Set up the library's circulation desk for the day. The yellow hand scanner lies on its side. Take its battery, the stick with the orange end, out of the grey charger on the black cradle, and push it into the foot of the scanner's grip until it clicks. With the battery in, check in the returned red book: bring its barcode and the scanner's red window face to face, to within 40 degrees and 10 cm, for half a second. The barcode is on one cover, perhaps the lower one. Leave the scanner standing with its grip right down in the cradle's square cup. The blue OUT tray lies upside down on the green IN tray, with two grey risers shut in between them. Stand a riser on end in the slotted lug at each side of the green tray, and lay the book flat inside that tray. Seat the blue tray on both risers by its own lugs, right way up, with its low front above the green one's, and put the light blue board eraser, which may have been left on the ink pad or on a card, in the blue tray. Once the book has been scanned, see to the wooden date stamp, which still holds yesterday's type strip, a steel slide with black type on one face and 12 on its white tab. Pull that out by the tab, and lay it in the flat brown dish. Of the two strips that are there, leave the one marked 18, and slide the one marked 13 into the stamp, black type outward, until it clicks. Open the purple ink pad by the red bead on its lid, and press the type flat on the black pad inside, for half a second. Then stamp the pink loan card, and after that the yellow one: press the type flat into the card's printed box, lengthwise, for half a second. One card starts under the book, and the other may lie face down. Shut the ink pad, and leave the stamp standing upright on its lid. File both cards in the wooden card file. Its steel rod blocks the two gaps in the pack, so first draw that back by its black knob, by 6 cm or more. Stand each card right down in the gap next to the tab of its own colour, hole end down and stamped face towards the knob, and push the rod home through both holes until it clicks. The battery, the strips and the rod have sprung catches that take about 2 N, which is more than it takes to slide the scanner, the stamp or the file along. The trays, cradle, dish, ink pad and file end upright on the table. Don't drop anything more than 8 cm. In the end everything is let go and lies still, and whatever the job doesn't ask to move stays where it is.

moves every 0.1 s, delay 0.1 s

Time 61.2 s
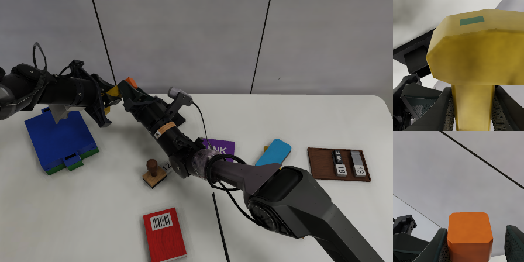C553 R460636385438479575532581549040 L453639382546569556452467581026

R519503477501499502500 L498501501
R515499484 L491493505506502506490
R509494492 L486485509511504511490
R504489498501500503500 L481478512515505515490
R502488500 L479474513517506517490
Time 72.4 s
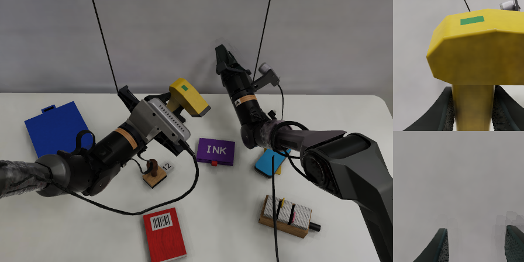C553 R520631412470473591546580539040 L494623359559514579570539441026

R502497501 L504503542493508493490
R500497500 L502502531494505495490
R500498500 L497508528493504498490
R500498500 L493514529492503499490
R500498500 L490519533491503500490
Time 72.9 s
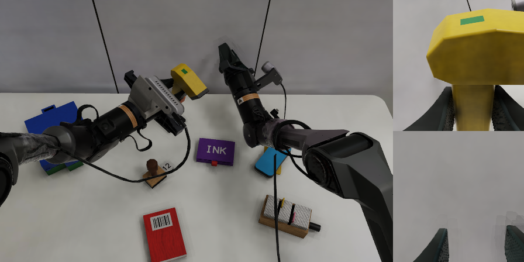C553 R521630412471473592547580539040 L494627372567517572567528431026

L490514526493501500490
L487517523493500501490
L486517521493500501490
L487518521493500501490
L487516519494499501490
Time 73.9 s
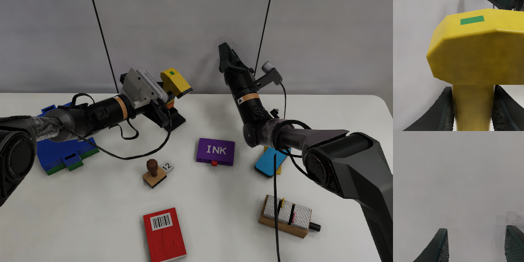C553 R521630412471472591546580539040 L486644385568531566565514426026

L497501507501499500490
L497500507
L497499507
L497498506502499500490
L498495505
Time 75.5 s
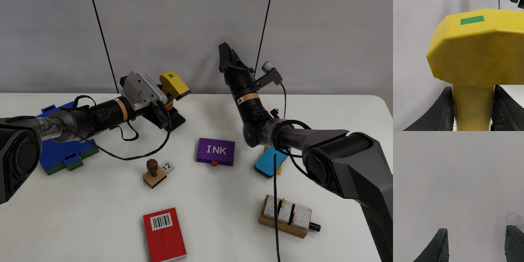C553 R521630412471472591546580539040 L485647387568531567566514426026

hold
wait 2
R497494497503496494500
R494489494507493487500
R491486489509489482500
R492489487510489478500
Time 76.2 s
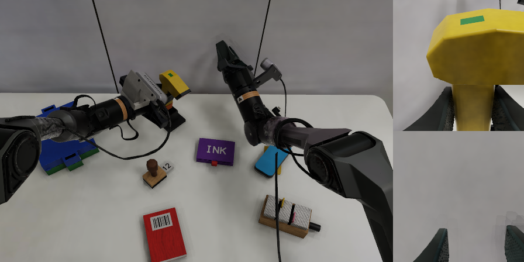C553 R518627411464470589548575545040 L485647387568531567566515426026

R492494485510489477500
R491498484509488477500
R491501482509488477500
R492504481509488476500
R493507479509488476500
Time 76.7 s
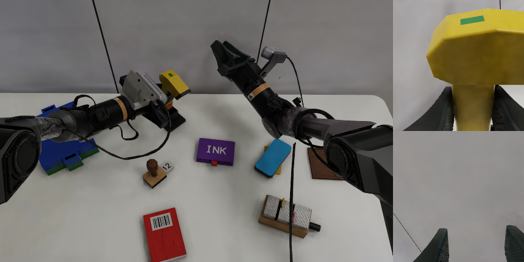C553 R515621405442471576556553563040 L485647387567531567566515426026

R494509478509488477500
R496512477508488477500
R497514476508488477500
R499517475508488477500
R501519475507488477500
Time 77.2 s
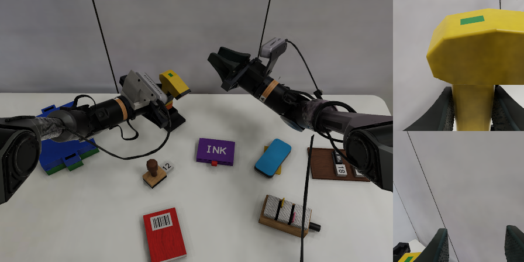C553 R512622397422482560555527579040 L485647387567531567566515426026

R503522473507488477500
R505524472507487477500
R507525473506488478500
R508524475505489481500
R508521479503491484500
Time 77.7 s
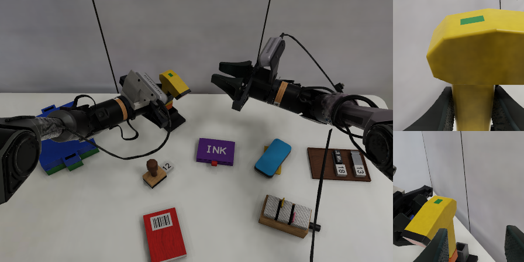C553 R513627386410500544544504590040 L485647387567531567566514426026

R508519483502493487500
R508517486502494489500
R508516488501495491500
R508515490501496493500
R507514491500497493500
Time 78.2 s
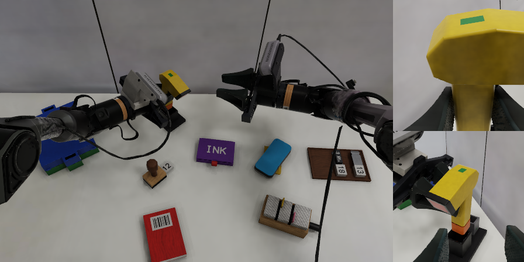C553 R515631380407511534534494594040 L485647387567531567566514426026

R507513491500497493500
R507513491501497493500
R507512493500498495500
R506510496499499497500
R505509498
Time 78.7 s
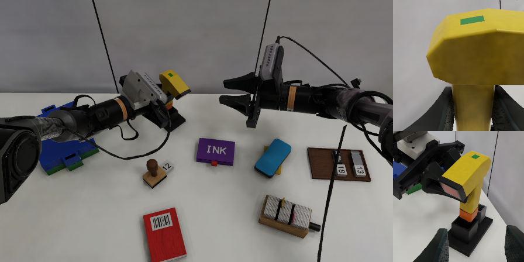C553 R516633377406517530529490595040 L485647387567531567566514426026

R504508498
R504507499
R504507499
R503507499
R502505499
R501503499
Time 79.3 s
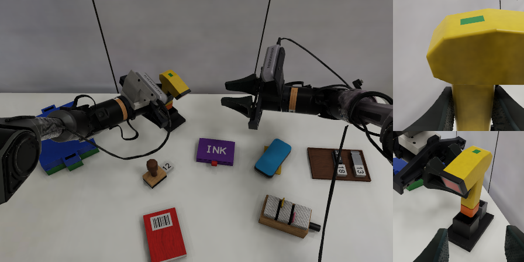C553 R517634377406518530529490595040 L485647387567531567566514426026

R500503500
hold
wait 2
L502501498498499501490
L504502496496498502490
L504503495496498501490
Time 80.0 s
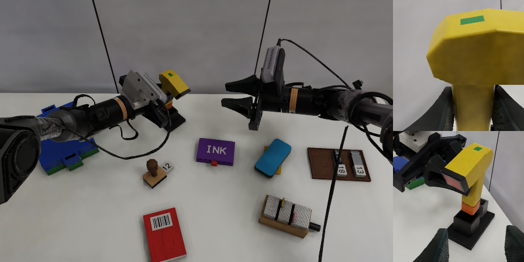C553 R517635376406518530529490595040 L485647387567532567567514427026

L505504495
L505504495
L504504496
L504503497
L504503497
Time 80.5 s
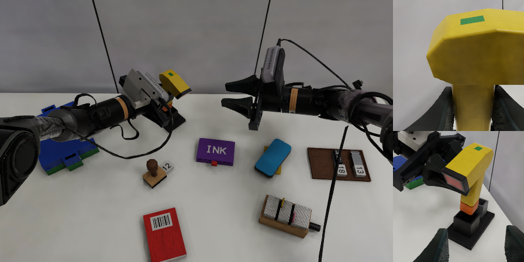C553 R517635376406518530529490595040 L485647386565534568568513428026

L503503497
L502502498
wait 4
L500503500
L499505500
L499507500
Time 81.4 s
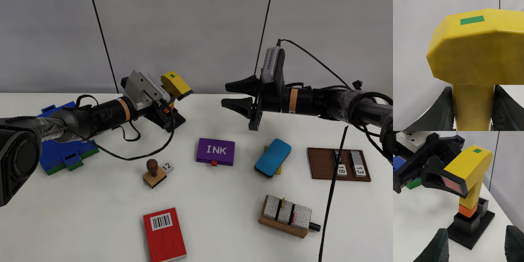C553 R517635376406518530529490595040 L486647386566534567568512428026

L500510500
L500510499
L501509499
L503507497
L504505496
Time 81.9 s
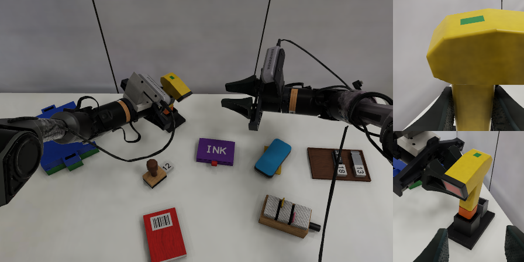C553 R517635376406518530529490595040 L486649386565535568568513428026

L505506496
L506506497
L503507499501501498490
L500509500501501497490
L498510500500501495490
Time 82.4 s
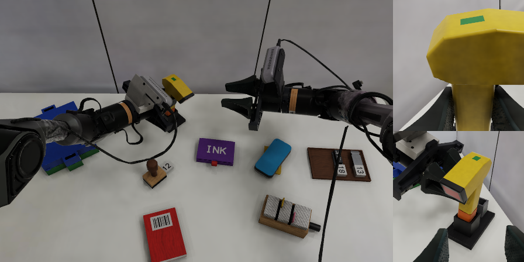C553 R517635376406518530529490595040 L487650385565534568568512428026

L496510500500501493490
L494509501500501491490
L492509501500500490490
L493507501500500491490
L493505501500500491490
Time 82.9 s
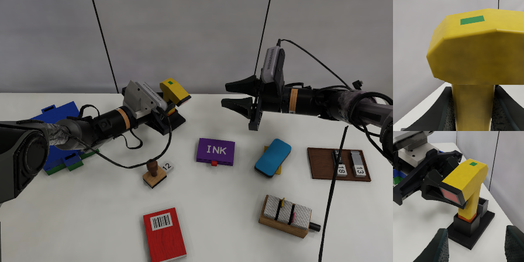C553 R517635376406518530529490595040 L486653385568528568569506428026

L493506501500501491490
L494507501500501493490
L495506501500500496490
L497506501
L496508501
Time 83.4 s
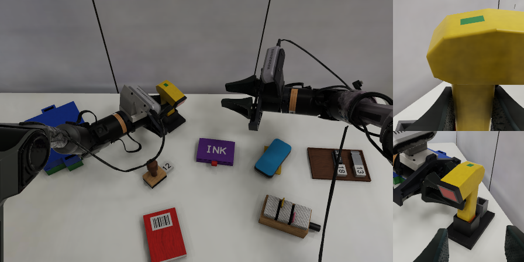C553 R517635376406518530529490595040 L485654385571522567569500428026

L497510501
L497513502
L497514502
L497511502
L497506502
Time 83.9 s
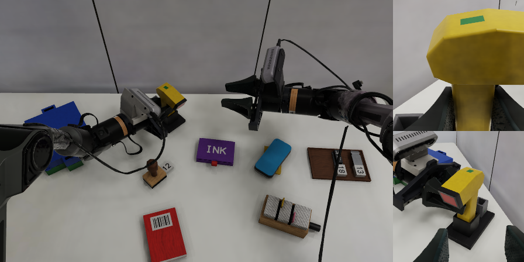C553 R517635376406518530529490595040 L485657385571522567569499428026

L497504502
L497504501
L497504501
L497503501
L498503501
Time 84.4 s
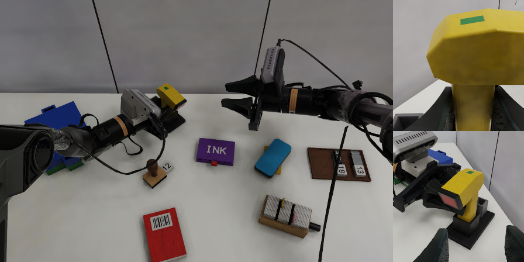C553 R517635376406518530529490595040 L485657385571521567569499428026

L499503500
L499503500
L499503500
L499503500
L499503500
L499503500
L499502500
L499502500
L499502500
L499502500
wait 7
L500502500499500500515
L500501500499500500515
L500501500500500500512
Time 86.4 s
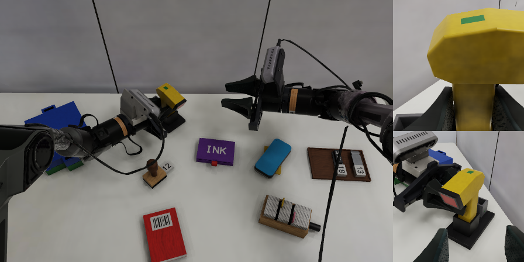C553 R517635376406518530529490595040 L484658386571521567569499428033

L503497499
L504494498
L504495498
L492493490500500500500
L479492482498499501500
L477492482498498502500
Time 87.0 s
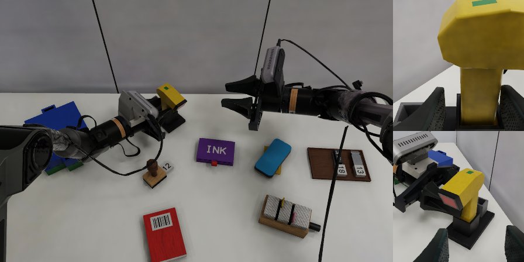C553 R517635376406518530529490595040 L482659384570523568570498428039

L474491493496493504500
L476491503493489507500
L475492507489485508500
L471494510487482508500
L470495507486481506514
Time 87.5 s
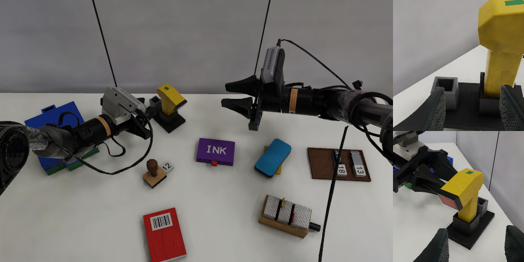C553 R517635376406518530529490595040 L472655383559534573578499437039

L470496505485481506514
L469496502485480505507
L468495500485480504500
L468495496486479503500
L468496493486479502500
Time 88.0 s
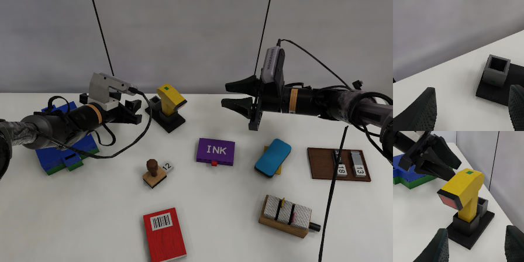C553 R517635376406518530529490595040 L459653386535552578592498460053

L468497489486478501500
L469498486486478501500
L470498482485478500500
L471499479485479501500
L473499475485479500500
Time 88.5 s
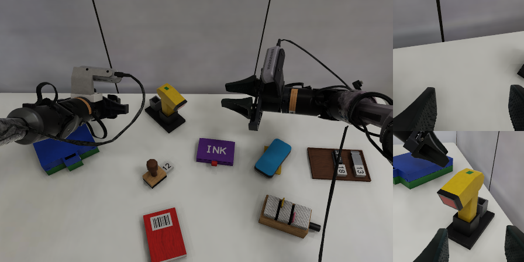C553 R517635376406518530529490595040 L446651382511567574599495490053

L473498473486478499500
L475496471487478499500
L476496468487478499500
L479499463486478498500
L481501459485477497500
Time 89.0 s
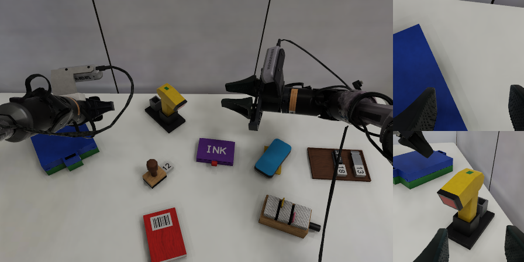C553 R517635376406518530529490595040 L436649372492579561598495519053

L485506455484479496500
L489510455484481496500
L493510463488485497500
L496512469490489498500
L498512474491492498500
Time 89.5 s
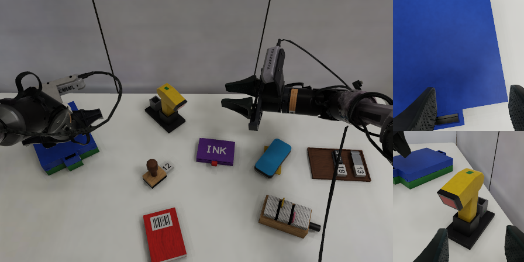C553 R517635376406518530529490595040 L431651358482589542590497544053

L499512476492494499500
L500510479493495499500
L500508482494495499500
L500506484495496499500
L500506485496496499500
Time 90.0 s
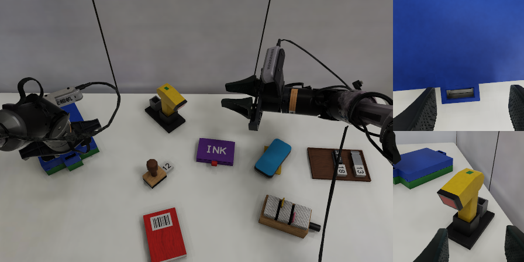C553 R517635376406518530529490595040 L430655352481592533586500550053

L500506486496497499500
L500505486496497499500
L500505487496497499500
L500503489497497500500
L500502491497498500500
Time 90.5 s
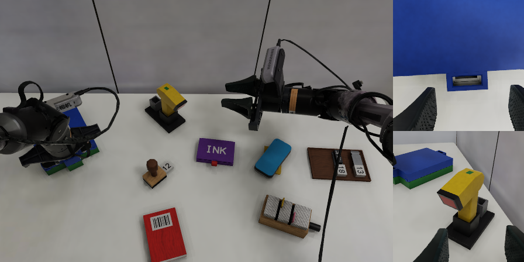C553 R517635376406518530529490595040 L430657349481594530585500553053

L500501493
L501501494
L501500494
L500500495
L500500496
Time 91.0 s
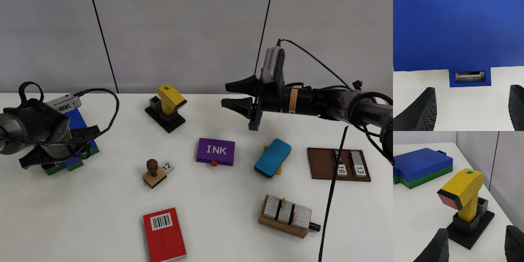C553 R517635376406518530529490595040 L430657348481594528584501554053

L500500497
L501500498
hold
hold
hold
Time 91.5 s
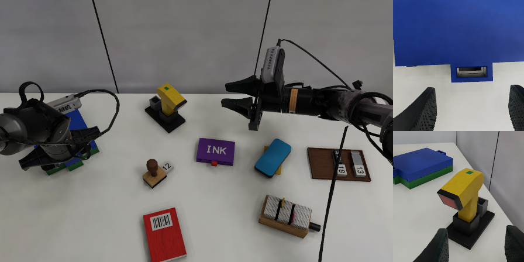C553 R517635376406518530529490595040 L431657347481594527584501554053

hold
L498507503
L496513505
L495516506501499500500
L496514506
L495513505
L496512506
L496512505
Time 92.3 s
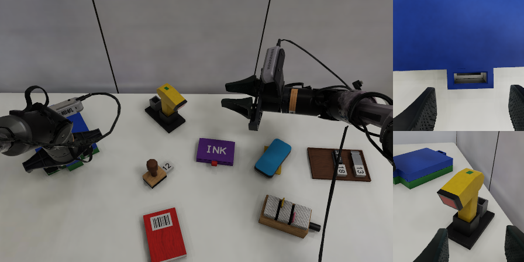C553 R517635376406518530529490595040 L431661348481594528584501555053

L496512505
L495512506
L495512506
L496510505
L497506504
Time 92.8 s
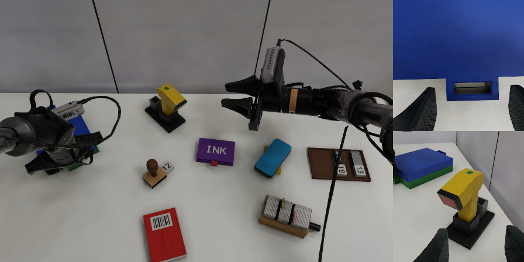C553 R517635376406518530529490595040 L430665349481594527584501555053

L497504504
L497503504
L497503503
L498503503500500500460
L498503503500500500460
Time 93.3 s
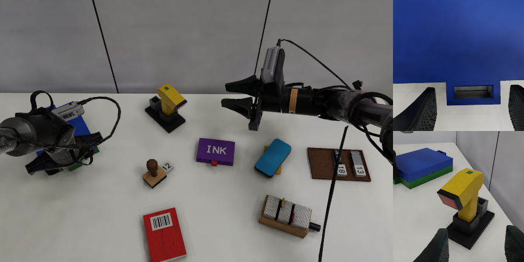C553 R517635376406518530529490595040 L429665349481594527584501555046

L499501503500500500462
L499501502500500500465
L500501502500500500465
L500501501500500500465
hold
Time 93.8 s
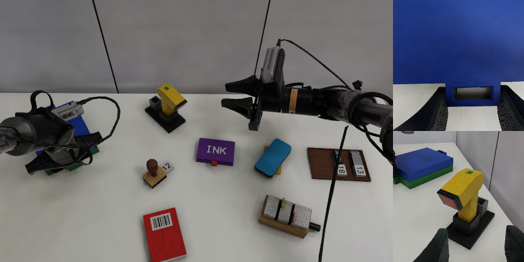C553 R517635376406518530529490595040 L429666350481594527583501555036

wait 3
L501487500
L502472500501500499490
L513464500501497494490
L525458501502493488490
L523466501502493489490
R487493501506501502500 L527470500501494487490
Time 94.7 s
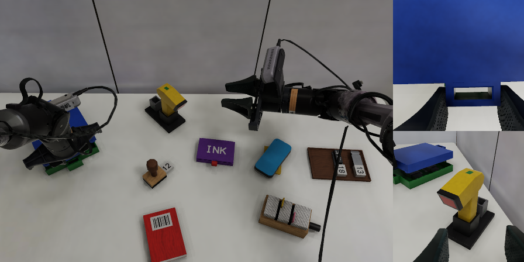C553 R517635376406518530529490595040 L432658350485596526580496559036

R473486502511502505500 L530471499501495486490
R466482502514503506500 L532470499501496485490
R461481501515504507500 L537466499502496484490
R462481501515506507500 L540464498502497483490
R468484501513506506500 L537466498502498484490
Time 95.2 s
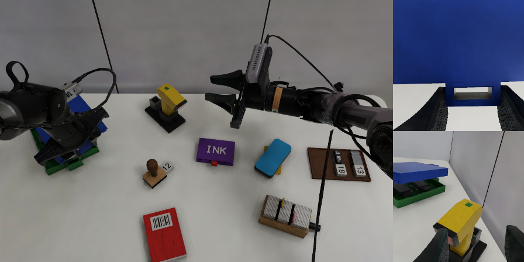C553 R506629377406507535532477592040 L442650350501597525573483566036

R468485500513507506500 L537464497502499483490
R468486499513508505500 L538462497502500483490
R469488498513509504500 L538461497502501483490
R469490496512510503487 L539459496503502483490
R470492494512511502487 L539458495503502483490
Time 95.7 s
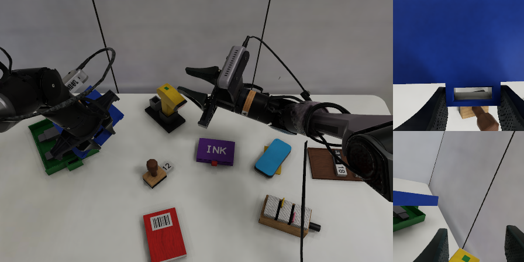C553 R492623377410493543542461582037 L455639350521595525565468569036

R472494493511511502493 L537459494503503484490
R481496495507509501500 L528467495503503488490
R486499495505508500500 L524469495503503489490
R488501495504507499500 L522471495503503490490
R489502495504507498500 L521471495503503491490
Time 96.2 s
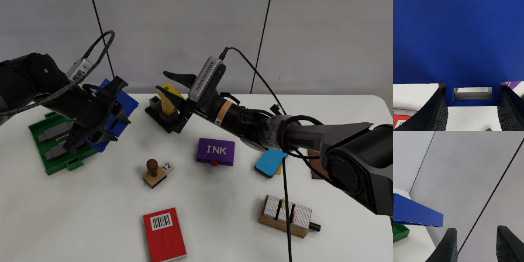C553 R482621374415486552551451571028 L465630349536590525559457569036

R490501494503506498500 L519472495503503492490
R491501494502505499500 L517474495503503493490
R493499495502504499500 L515476495503503494490
R495498496502503500500 L514478496504503495490
R495498497502503500500 L513478496504503495490
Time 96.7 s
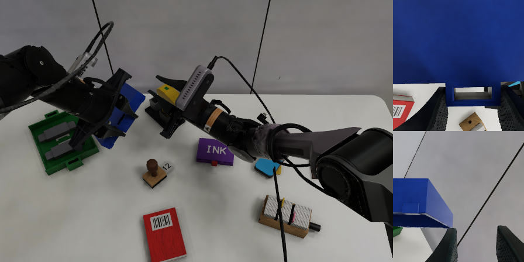C553 R478622372419486557554447565028 L470625348543587525556453568036

R495498496502503500500 L513478496504503495490
R495498496502503500500 L513478496504503494490
R497499497 L511480496503503495490
R499500498 L509482496503503497490
L507484496503503498490
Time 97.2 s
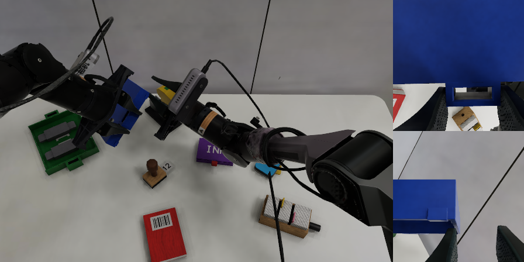C553 R476622371421485559556444561028 L472623348547585526554450568036

L507485497503502498490
L507485497503502498490
R499498499 L506486496503502498490
R499498499 L505488497503502498490
R499498499 L504492498
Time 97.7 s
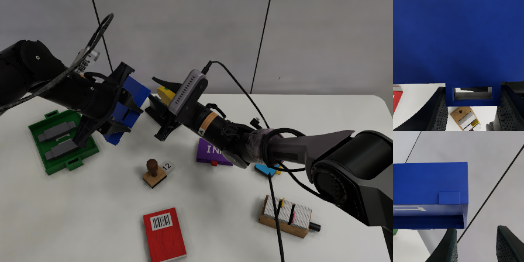C553 R476622371421485559556445561028 L473620348548584526554448566036

R500498499 L502496499
hold
hold
R500498500
R500498500
R500498500
R500498500
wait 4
R494496504
R489494508
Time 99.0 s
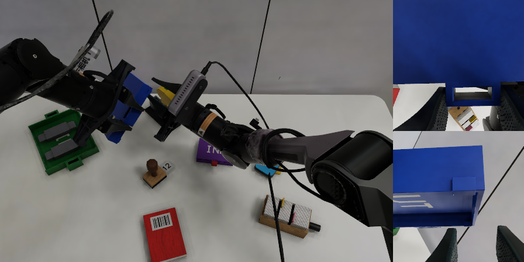C553 R476622371421485559556445561028 L474619347549583527555447565036

R486494510501501500500
R490502508
R491507508
R492508508
R492507508
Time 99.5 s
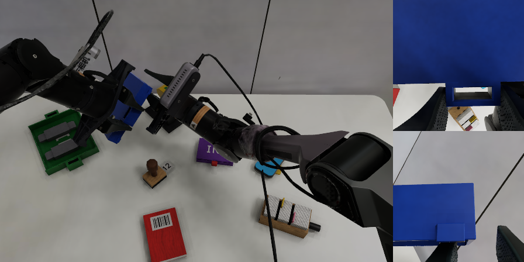C553 R472618373421482559557444560028 L474619347549583527555447565036

R492506508
R491506508
R491507508
R493507506
R495507503
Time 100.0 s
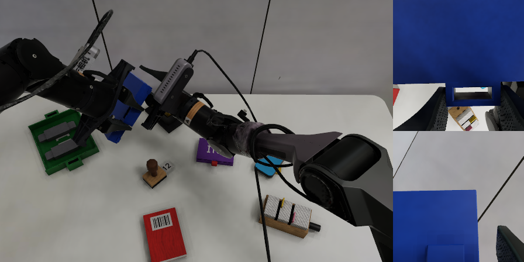C553 R469618376422483560557443559028 L473619347549583527555447565036

R497506502
R497506501
R497505501
R497506501498500500472
R498505501499500500472
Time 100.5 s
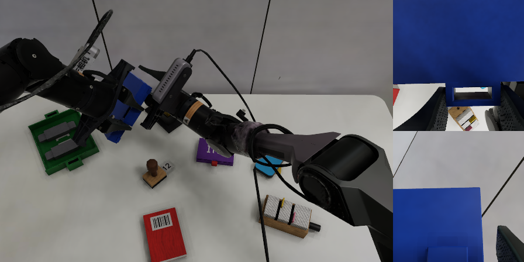C553 R469619376422483560557443559021 L473619347549583527555447565036

R499504501499500500486
R501502502
R501502502
R501502502
R501502502
R501502501
R501501501
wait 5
L501501499499500500517
L501501499499500500517
L501501499499500500514
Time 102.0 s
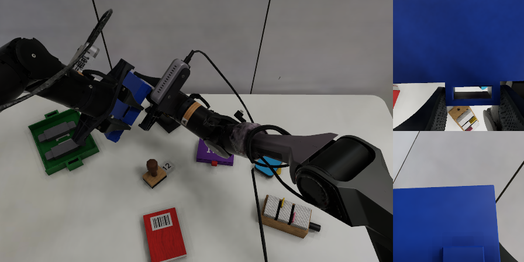C553 R468620376421485560557444560003 L474618347549583527555447565044

R500495499
R500489498502499504498 L498501501
R501489498502499504498 L498501501
R501489498502499503498 L488490498
R500491498501499503498 L479479495501501502500
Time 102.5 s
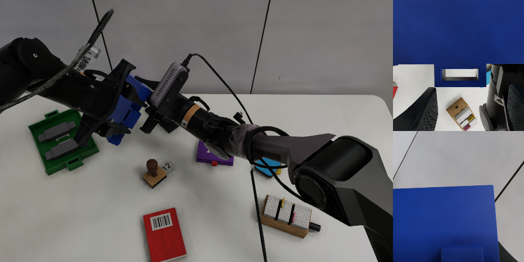C553 R468623376421487560556443560003 L474618347549583527554447565051

R500493499 L474473494501501503500
R500494499 L468485504504503507500
R500496500 L465501514505505511500
R500497500 L465512519505506513500
R499495501495501501498 L464519521505506514500
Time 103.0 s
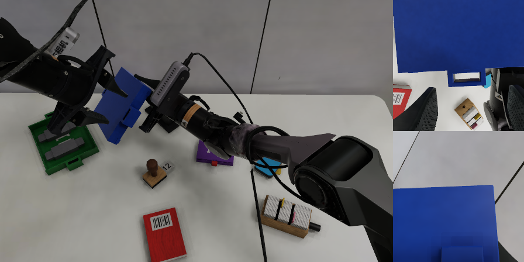C553 R468621376421485560557444561003 L464611348545584528560447561051

R498494501489501502498 L463522522504507514500
R498494502485501503498 L464521521504507514500
R498498502482502503498 L463521522504507514500
R497502501481502502498 L461522522504508515500
R497504501481502501498 L461521521504507514500
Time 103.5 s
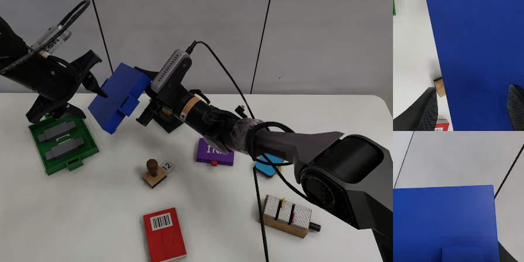C553 R468617377423489563561456566003 L452619355533590529574456551051

R498505501481502501498 L459521521503508514500
R499504500480503502498 L458521520503508514500
R498503500481503502498 L459520519502508514500
R499502499482503503498 L458521516502508514500
R499502498482503503498 L457521516502508515500
